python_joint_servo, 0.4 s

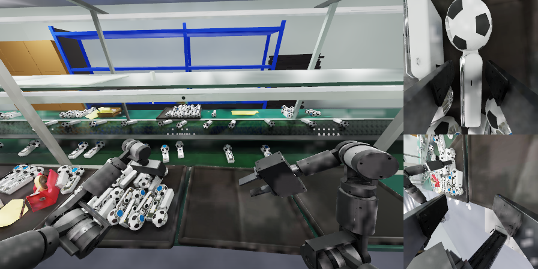R joints 146 -97 82 103 56 -119 -115, 461 -169 226, 17 74 -65, -7 -65 -75, 65. L joints -138 -96 121 -63 -15 88 -18, 680 261 56, 33 -11 -94, -23 -97 3, 42. Torso joints 502. Base. Camera 138 -2 637, 87 0 -49, -1 -100 -2
right.servo_j([2.548, -1.688, 1.437, 1.802, 0.979, -2.071, -2.005])
right.gripper.move(0.065)
left.servo_j([-2.406, -1.679, 2.117, -1.098, -0.262, 1.529, -0.322])
left.gripper.move(0.042)
torso.move(0.502)
base.move(0.000, 0.000, 0.000)

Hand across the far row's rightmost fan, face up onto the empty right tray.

left.servo_j([-2.409, -1.668, 2.155, -1.071, -0.288, 1.491, -0.336])
left.gripper.move(0.000)
